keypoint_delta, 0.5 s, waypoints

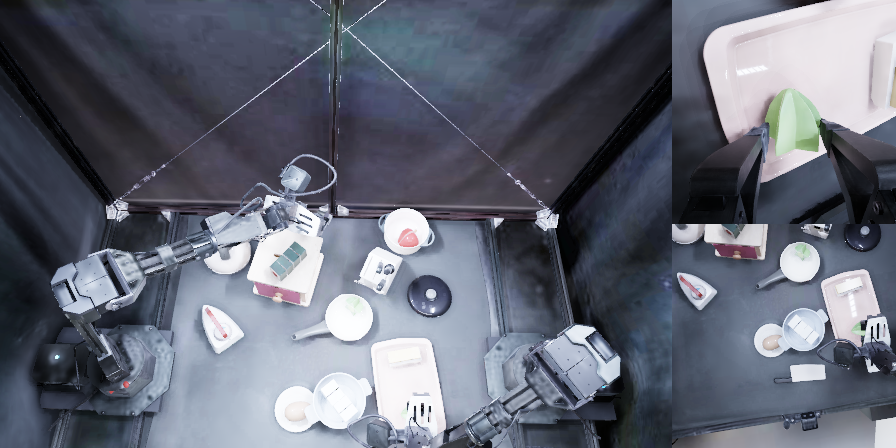R 199 1206 128, 0 90 44, 2 -44 90, 39. L -29 1058 563, 54 66 53, -81 24 53, 66. Camera 1242, 2 89 45, 100 -2 0

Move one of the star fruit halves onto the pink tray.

R503505498501506489500489518 L500500500497501502504498497
